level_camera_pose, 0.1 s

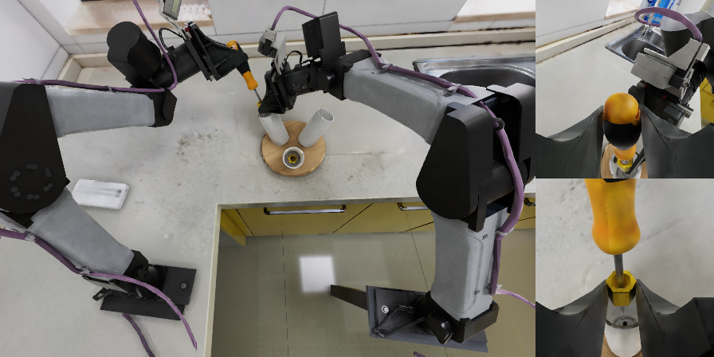R -33 429 402, -89 42 17, 27 18 94, 24. L -78 310 438, 87 -15 46, 38 -38 -84, 32. Camera 555, -4 91 41, 100 5 0
R492607350411542517527518594024 L480577360587485546538462416032

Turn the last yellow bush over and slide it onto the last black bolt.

R492607350411542517527518595000 L481579359587485546538462416000
